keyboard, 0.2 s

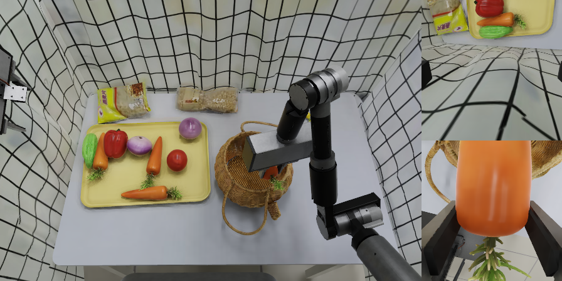R 148 721 318, -2 100 -4, 96 3 27, 38. L -390 536 380, 2 95 30, 0 30 -95, 82. Camera 981, 0 87 49, 100 0 0

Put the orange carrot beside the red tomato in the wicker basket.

R> a6 f14 w11 k2 x16
